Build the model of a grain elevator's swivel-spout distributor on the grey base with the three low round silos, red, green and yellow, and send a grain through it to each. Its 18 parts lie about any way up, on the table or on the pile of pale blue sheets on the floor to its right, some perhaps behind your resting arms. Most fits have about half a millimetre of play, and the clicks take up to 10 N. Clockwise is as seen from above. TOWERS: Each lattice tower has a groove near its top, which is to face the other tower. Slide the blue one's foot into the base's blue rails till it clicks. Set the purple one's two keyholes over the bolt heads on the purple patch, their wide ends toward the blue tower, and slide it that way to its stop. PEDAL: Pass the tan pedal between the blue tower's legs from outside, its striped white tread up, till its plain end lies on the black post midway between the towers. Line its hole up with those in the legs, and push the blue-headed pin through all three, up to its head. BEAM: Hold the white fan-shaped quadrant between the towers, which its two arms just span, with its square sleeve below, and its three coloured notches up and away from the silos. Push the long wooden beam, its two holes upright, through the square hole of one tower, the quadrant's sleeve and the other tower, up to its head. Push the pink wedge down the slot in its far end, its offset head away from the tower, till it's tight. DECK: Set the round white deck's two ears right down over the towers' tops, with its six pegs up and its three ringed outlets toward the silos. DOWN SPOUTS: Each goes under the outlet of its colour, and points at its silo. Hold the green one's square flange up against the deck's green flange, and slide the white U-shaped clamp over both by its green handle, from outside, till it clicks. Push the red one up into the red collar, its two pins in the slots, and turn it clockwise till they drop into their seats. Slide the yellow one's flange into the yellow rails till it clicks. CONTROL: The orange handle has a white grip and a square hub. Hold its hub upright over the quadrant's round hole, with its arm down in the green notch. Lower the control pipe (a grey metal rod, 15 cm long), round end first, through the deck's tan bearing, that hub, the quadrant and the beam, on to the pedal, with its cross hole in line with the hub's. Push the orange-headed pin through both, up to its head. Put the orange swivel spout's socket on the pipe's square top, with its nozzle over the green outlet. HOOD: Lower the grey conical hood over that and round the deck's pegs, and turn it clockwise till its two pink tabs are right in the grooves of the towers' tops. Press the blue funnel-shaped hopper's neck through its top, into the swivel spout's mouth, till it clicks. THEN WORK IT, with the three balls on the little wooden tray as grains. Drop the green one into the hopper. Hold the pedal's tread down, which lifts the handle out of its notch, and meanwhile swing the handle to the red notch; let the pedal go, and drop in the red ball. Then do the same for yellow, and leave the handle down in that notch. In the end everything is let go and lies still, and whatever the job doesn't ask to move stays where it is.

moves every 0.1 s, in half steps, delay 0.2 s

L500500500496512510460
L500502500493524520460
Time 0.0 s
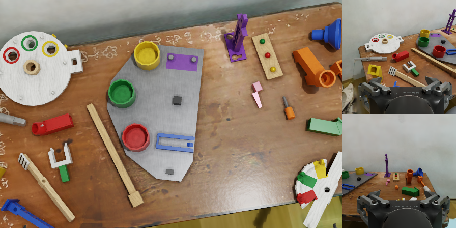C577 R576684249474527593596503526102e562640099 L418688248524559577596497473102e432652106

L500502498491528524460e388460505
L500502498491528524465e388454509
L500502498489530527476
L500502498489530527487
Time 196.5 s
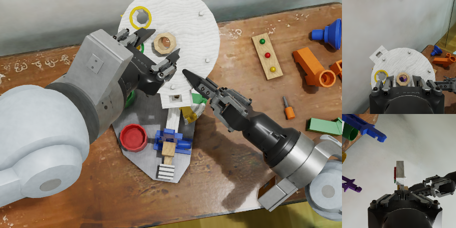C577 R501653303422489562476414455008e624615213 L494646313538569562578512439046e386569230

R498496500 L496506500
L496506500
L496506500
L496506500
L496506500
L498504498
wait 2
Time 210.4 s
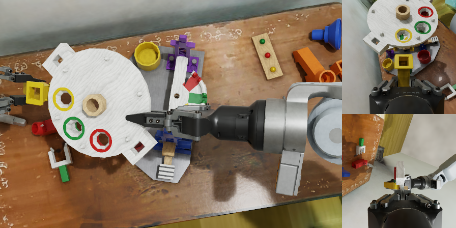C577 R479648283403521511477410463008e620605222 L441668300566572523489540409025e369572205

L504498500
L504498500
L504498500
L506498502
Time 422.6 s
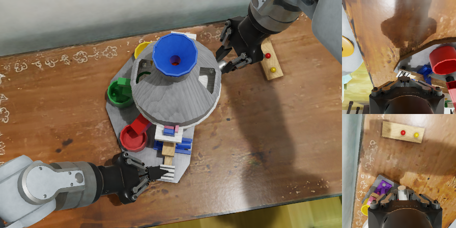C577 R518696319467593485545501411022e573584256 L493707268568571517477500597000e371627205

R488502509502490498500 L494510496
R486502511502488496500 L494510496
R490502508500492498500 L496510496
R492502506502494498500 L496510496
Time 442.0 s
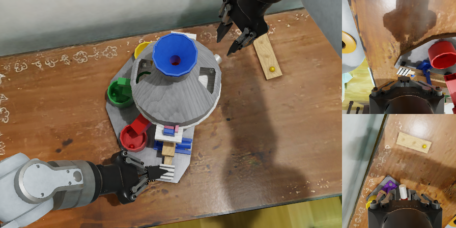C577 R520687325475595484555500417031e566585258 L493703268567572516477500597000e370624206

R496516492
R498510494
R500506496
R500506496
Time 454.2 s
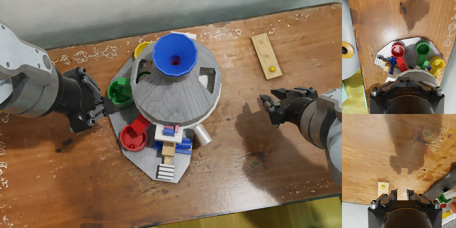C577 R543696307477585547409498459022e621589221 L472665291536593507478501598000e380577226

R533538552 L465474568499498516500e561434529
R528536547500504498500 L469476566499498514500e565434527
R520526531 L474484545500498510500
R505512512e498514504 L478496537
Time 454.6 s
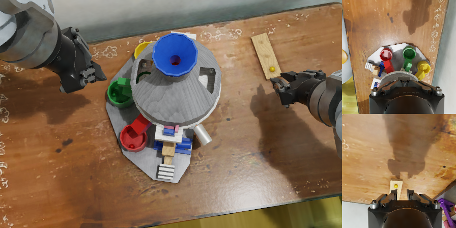C577 R550703317479585548408499460022e619591225 L467659303526596505478500598000e391566232

R498504502e502510498 L482502533e531476511
L484502533e537472512
L479500531
L483500523
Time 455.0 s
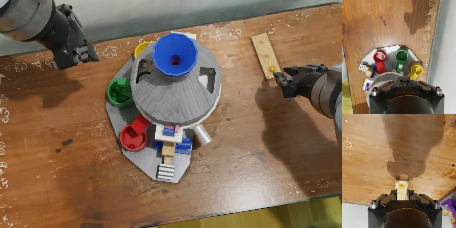C577 R551705320479585548408500461022e618593226 L465658310524597505478500598000e397560235

L491502516
L493504514e526482507
L493504512e530478507
L485500517
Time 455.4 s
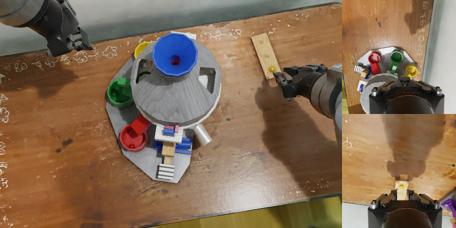C577 R551705320479585548408500461022e618594226 L463658313524597506477500597000e400558236

L487500517
L492502510
L494504506e516492505
L496504502e514492503
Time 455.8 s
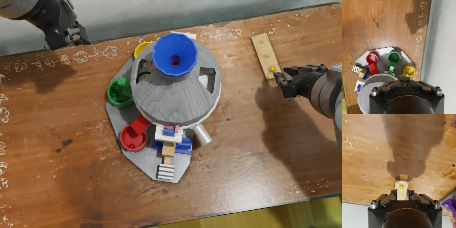C577 R551705320479585548408500461022e618594226 L462657316523597506477499597000e404555236

L494502504
L494502502
L496502502
L496502502
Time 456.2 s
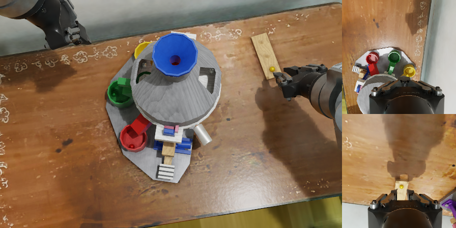C577 R551705320479585548408500461022e618594227 L461658316523597506477500597000e405554237

L496502502
L496502502
L496502502
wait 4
R496514504
R494524510
R494526510502498500500
R498520508
R498518504
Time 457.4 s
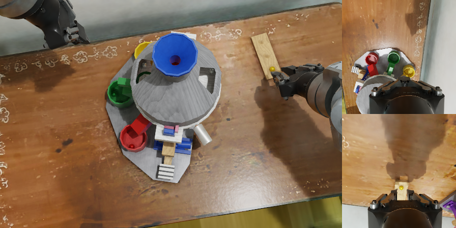C577 R550708321479585549408500461022e617595228 L461658316523597506477499597000e405554237

R498516504
R496516504
R498516506
R496516506
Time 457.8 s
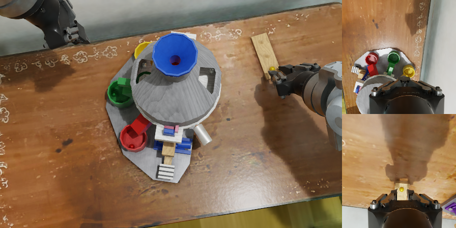C577 R550711323479584549408500461022e615596230 L461658316523597506477499597000e405554237

R498510504
R500506500500500500477
R500506496498500500477
R500504496498500500486
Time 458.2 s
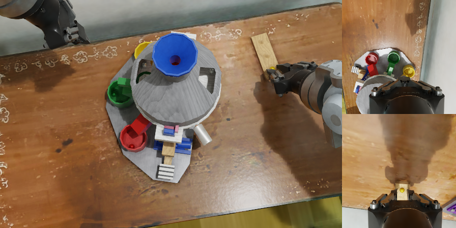C577 R549712324479584550408500461018e614597231 L461658316523597506477499597000e405554237

R500504496498498500489
R500504496500498500489
R500504496500500500489
R500504494
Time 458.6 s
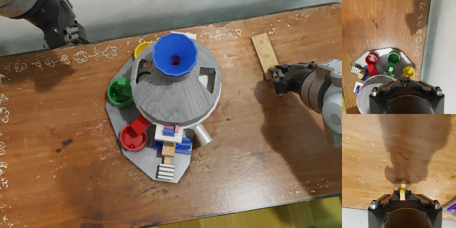C577 R549713324479584549408500461011e614598231 L461658316523597506477499597000e405554237

R500504494
R500504494
R500504494
R500504494
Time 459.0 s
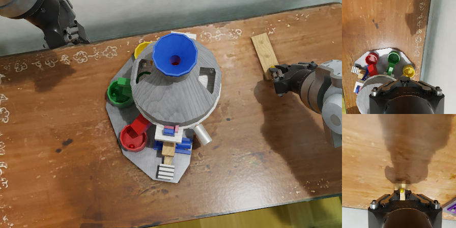C577 R549713324479584550408500461011e614598231 L461658316523597506477499597000e405554237

R500504494
R500504496
R502504496
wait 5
R502474498
R502444498
R490402506502498502490
R477376513506496504490
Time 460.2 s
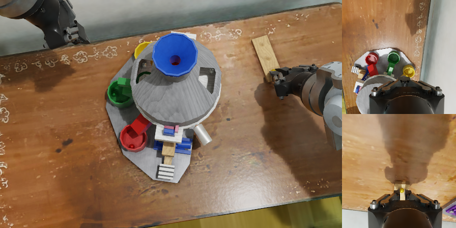C577 R550711322479585548408499461011e615596230 L461658316523597506477499597000e405554237

R467366512510496504490
R462368506508498504490
R452372500508496504490
R448372502510496504490
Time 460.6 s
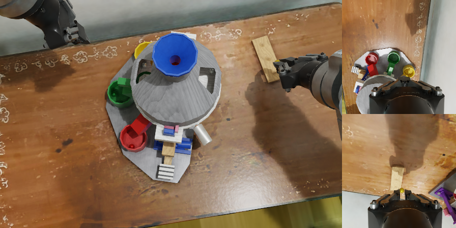C577 R547692321478585548408499460011e618589225 L461658316523597506477499597000e405554237

R442376497508496504490
R440378495508496504490
R432382493508496504490
R427386489508494504490
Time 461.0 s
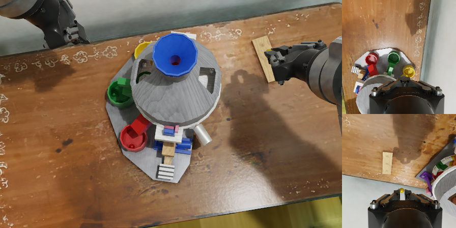C577 R538671318475583549409498458011e619582223 L461658316523597506477499597000e405554237

R421390488508494504490
R419394486510496504490
R411400482510494504490
R409406478508494506490e465442516
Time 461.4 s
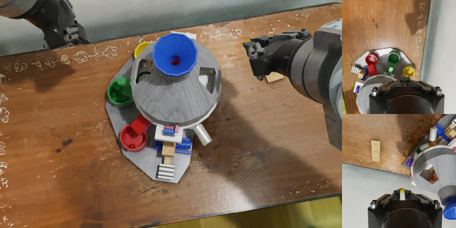C577 R524652314473582551410497457011e617575224 L461658316523597506477499597000e405554237

R415428480508494506490e465448516
R431450483510494502490
R443470483508494502490
R451472486506496502490
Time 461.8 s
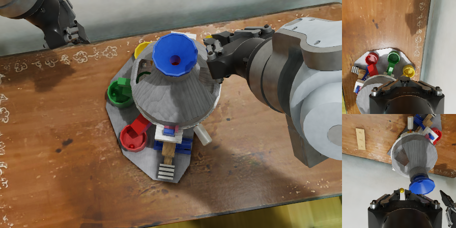C577 R508639310468579553411495454011e611566227 L461658316523597506477499597000e405554237

R466490492
R474502493504498502490
R480510495
R486508495
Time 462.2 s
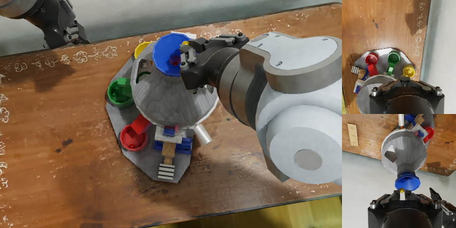C577 R501637307467577554412496452011e607564230 L461658316523597506477499597000e405554237

R488506499
R490506500e492490502
R490506498e492490502
R492504498
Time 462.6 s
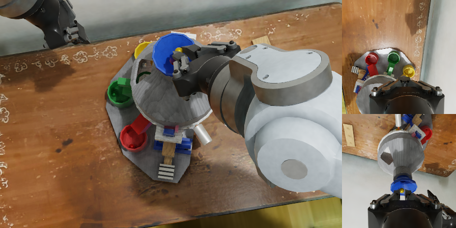C577 R499640306466577554413495452011e606565231 L461658316523597506477499597000e405554237

R490502500
R492502500
R494496500
R496492504
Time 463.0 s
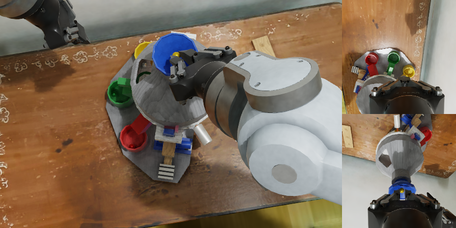C577 R498643305466577554413495452011e605564232 L461658316523597506477499597000e405554237

R496492504
R496492504
R496492504
R496490504
R496490504
R496492504
R496492504
R498492504
R498492504
R498492504
R498492504
R498492504502500502514
R498492502502500502513
R498494500502500500511
R498496500
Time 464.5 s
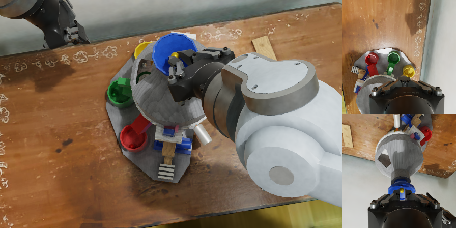C577 R497643305466577554413496451016e605565232 L461658316523597506477499597000e405554237

R498496500
R498496500
R498496500
R498496500
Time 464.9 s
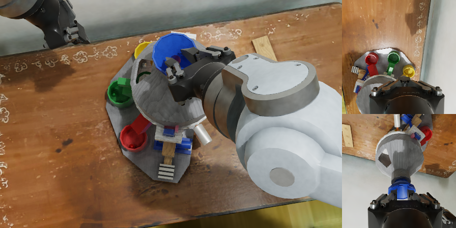C577 R497643305466577555413496451023e605565232 L461658316523597506477499597000e405554237

R498496500
hold
hold
hold
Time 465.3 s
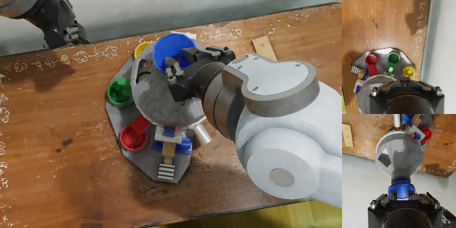C577 R497642305466576555413496451023e605564232 L461658316523597506477499597000e405554237

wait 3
R502472496
R504444494
R518436491506490506500
R531446488510482510500
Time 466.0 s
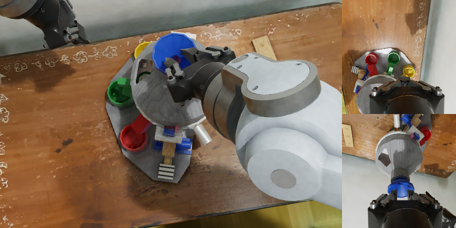C577 R497639304466577554413496451023e606564231 L461658316523597506477499597000e405554237

R553490479510482510500
R559518477510480510500
R557538473504484508500
R555546477502488508500
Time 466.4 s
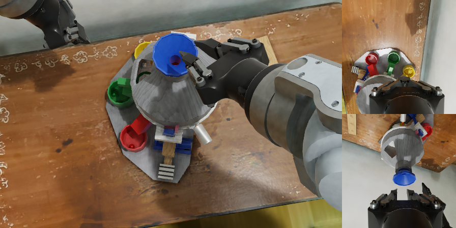C577 R504631302455570556420497440023e617568220 L461658316523597506477499597000e405554237

R553550475504486508500
R557556477502488508500
R555558477502488506500
R555560479504488506500
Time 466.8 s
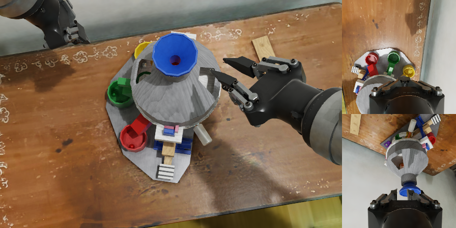C577 R514638298445564554428497431023e628579206 L461658316523597506477499597000e405554237

R555560481502488508500
R555560483502488508500
R553556487502490506500
R547552488502492504500
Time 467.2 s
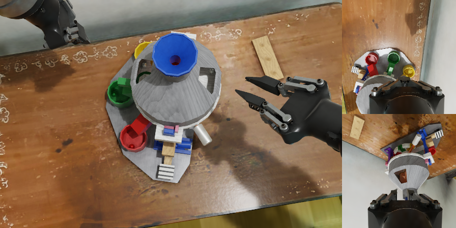C577 R523647295437558551436498423023e633587194 L461658316523597506477499597000e405554237

R538542490502494504500
R524528493
R520522495500496504500
R520520495502492504500
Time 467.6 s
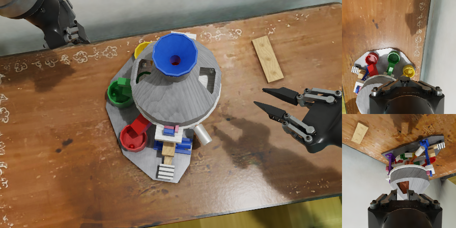C577 R531655293432555548442499419023e635590187 L461658316523597506477499597000e405554237

R526526495500494504500
R520522497502494504500
R518520497502494502500
R518520495500496502500
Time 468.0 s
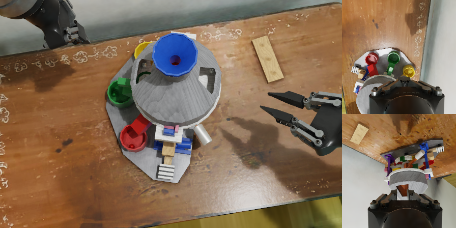C577 R533657292427551546446500416023e635591186 L461658316523597506477499597000e405554237

R518518495500496502500
R518520495500496502500
R512514497
R508510498
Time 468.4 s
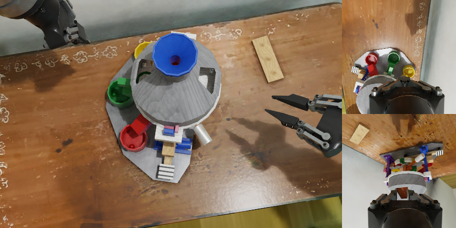C577 R535660291425549544450501413023e636592186 L461658316523597506477499597000e405554237

R504506498
R504506498
R504506498
R504504500
R504502500
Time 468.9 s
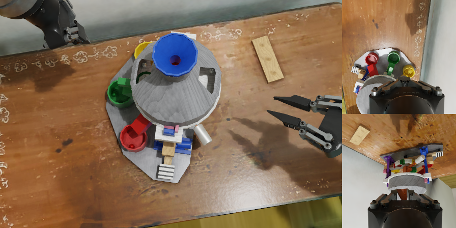C577 R536661291424549543451501413023e636592185 L461658316523597506477499597000e405554237

hold
hold
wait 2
R500502500500500500540 L500500500498500502540
R500502500500500500540 L500500500498500502540
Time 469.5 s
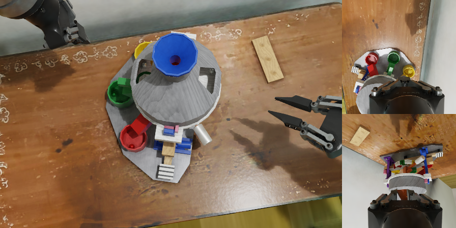C577 R536661291424549543451500413023e636592185 L461658316523597506477499597000e405554237

R500500500500500500540 L500500500500500502540
R500500500500500500540 L500502498500500500540
R500500500500500500538 L500502498500500500540
R500500500500500500525 L500500500500500500540
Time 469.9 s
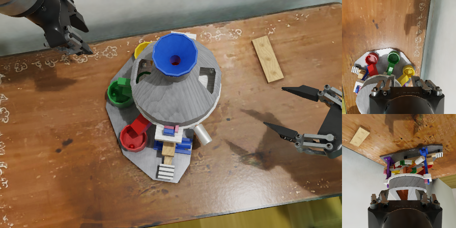C577 R537661291424549543450500413070e636592185 L461658317522597506477500597045e406554237

R500500500500500500510 L500500500500500500535
L500500498500500500522
L500500498500500500510
hold
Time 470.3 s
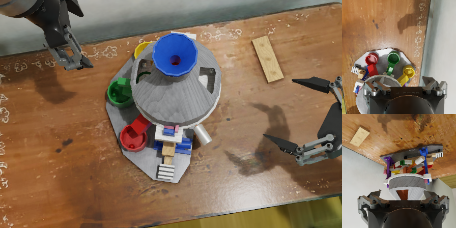C577 R537661291424549543450500413101e636592185 L461658317522597506477500597095e406554237

hold
hold
hold
hold
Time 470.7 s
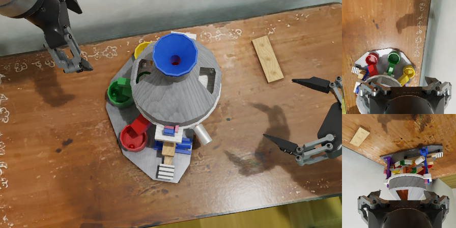C577 R537661291424549543450500413101e636592185 L461658316522597506477500597101e406554237

hold
hold
hold
hold
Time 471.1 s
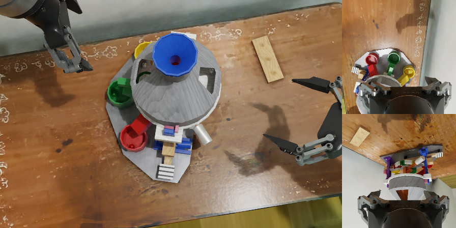C577 R537661291424549543450500413101e636592185 L461658316522597506477500597101e406554237

hold
hold
hold
hold
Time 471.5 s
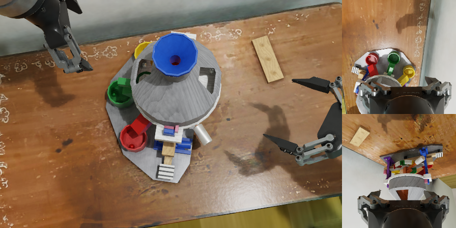C577 R537661291424549543450500413101e636592185 L461658316522597506477500597101e406554237

hold
hold
hold
hold
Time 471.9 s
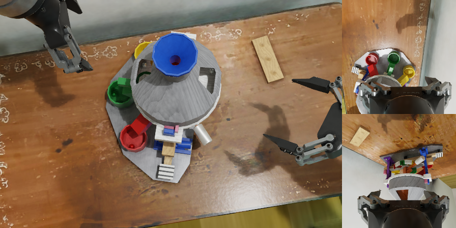C577 R537661291424549543450500413101e636592185 L461658316522597506477500597101e406554237

done
